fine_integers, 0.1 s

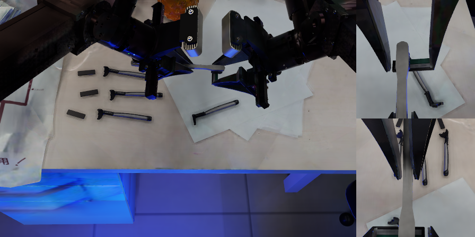R 360 -110 148, 5 76 -65, 100 -7 -1, 37. L 371 -48 158, 5 -75 -65, -98 7 -16, 10. Camera -1 -1 697, 44 -5 -89, -1 -100 5
35992,-11000,14810,-17725,-16487,-8164,3724,37067,-4808,15758,16213,-18723,9040,954

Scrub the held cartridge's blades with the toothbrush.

36165,-11114,14773,-17707,-16516,-8302,0,36551,-4588,15581,16418,-18687,8837,0
